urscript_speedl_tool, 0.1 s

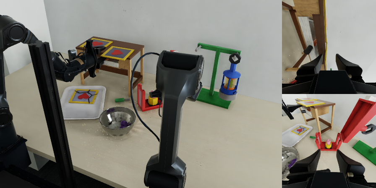R 90 571 902, -30 53 79, 94 1 35, 49. L -166 493 1082, 56 1 83, 2 -100 -1, 41. Camera 706, 0 54 84, 100 0 0

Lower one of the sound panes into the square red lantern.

speedl(in_tool([0.000, 0.000, 0.000, 0.00, 0.00, 0.00]), a=5) # right
rq_move(127) # right
speedl(in_tool([0.000, 0.005, 0.000, -0.01, -0.02, -0.03]), a=5) # left
rq_move(151) # left
